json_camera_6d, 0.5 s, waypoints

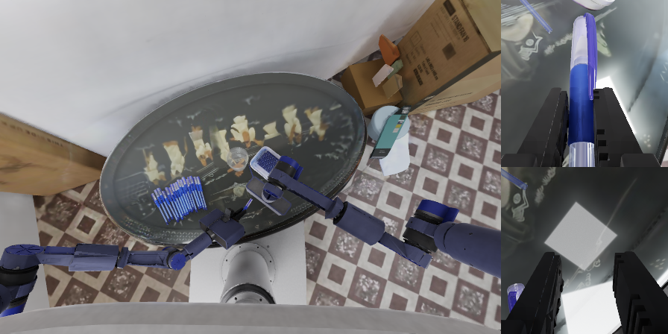R 56 121 817, 0 22 98, 80 59 -13, 20. L -33 173 838, 67 -40 62, 74 33 -59, 9. Base. Head 0 76. Camera 932, 0 -22 -97
{"right": {"position": [0.056, 0.121, 0.817], "rotation": [0.607, -0.775, 0.176, 0.795, 0.592, -0.132], "gripper": 0.020}, "left": {"position": [-0.033, 0.173, 0.838], "rotation": [-0.033, -0.855, -0.518, 0.740, 0.328, -0.587], "gripper": 0.009}, "base": [0.000, 0.000, 0.000], "head": [0.000, 1.325]}

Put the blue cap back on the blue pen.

{"right": {"position": [0.080, 0.114, 0.806], "rotation": [0.605, -0.774, 0.186, 0.796, 0.590, -0.133], "gripper": 0.021}, "left": {"position": [-0.034, 0.160, 0.823], "rotation": [-0.041, -0.895, -0.445, 0.777, 0.251, -0.578], "gripper": 0.000}, "base": [0.000, 0.000, -0.001], "head": [0.000, 1.321]}
